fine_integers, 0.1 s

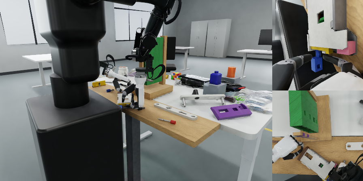R 182 -88 33, -54 60 -59, 49 -34 -80, 22, tips -3 115 203, -4 157 209, -13 120 143, -34 125 145, -52 130 146. L 291 73 22, -6 -55 -84, 84 -48 26, 0, tips 11 126 202, 12 147 204, 20 120 144, 41 126 145, 59 131 145. Camera -231 -769 348, 55 78 -30, 81 -58 -1
18200,-8823,3262,-20137,-9398,3336,2203,-296,11468,20336,-389,15749,20915,-1274,12022,14334,-3385,12469,14471,-5184,13038,14608,29148,7281,2224,23173,12338,-4374,0,1060,12580,20156,1171,14724,20447,2024,11965,14400,4060,12557,14503,5851,13077,14548

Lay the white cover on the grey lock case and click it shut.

18198,-8832,3259,-20132,-9400,3334,2574,-298,11515,20325,-387,15695,20891,-1274,12022,14334,-3385,12470,14470,-5184,13038,14608,28960,7226,2066,23189,12338,-4410,0,1060,12581,20155,1171,14716,20442,2023,11966,14396,4060,12558,14503,5851,13077,14547
